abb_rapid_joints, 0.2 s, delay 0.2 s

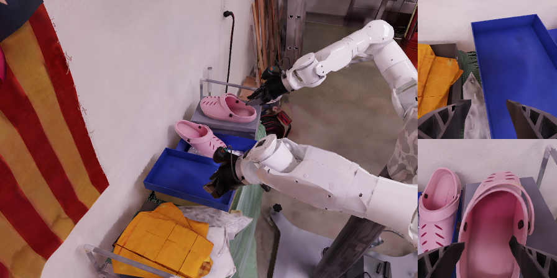R joints 36 -43 -29 -108 146 16 -52, 559 -141 224, 76 6 -64, 2 -100 -7, 51. L joints -59 -40 62 -88 -129 40 6, 576 300 238, 64 -14 -75, -21 -98 0, 41. Camera 421 763 889, 24 -68 -70, -94 -33 0
T_ROB_R: MoveAbsJ [35.9,-42.7,-28.5,-107.6,145.7,15.5,-51.9], vmax, fine, tool0;
T_ROB_R: g_MoveTo 51.2;
T_ROB_L: MoveAbsJ [-59.0,-40.4,62.0,-88.3,-129.2,40.3,6.5], vmax, fine, tool0;
T_ROB_L: g_MoveTo 41.5;

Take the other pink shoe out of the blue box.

T_ROB_R: MoveAbsJ [37.2,-49.3,-29.6,-101.7,138.4,30.1,-45.4], vmax, fine, tool0;
T_ROB_R: g_MoveTo 52.4;
T_ROB_L: g_MoveTo 41.8;
